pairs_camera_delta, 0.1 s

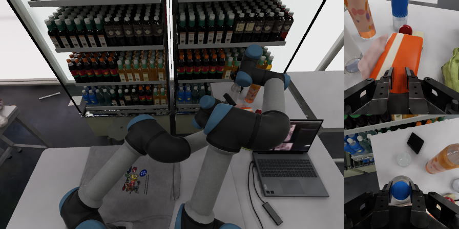R 414 -210 1119, 9 31 95, 98 14 -14, 28. L 397 -11 1147, 75 20 64, 32 73 -61, 20. Camera 987, -2 -64 -77

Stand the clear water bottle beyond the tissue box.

R: position x=+10 y=+3 z=-2 rotation rx=+0.2 ry=+0.0 rz=-0.1 grip=-28 | L: position x=-3 y=+5 z=+6 rotation rx=-0.5 ry=-0.7 rz=+0.3 grip=+1
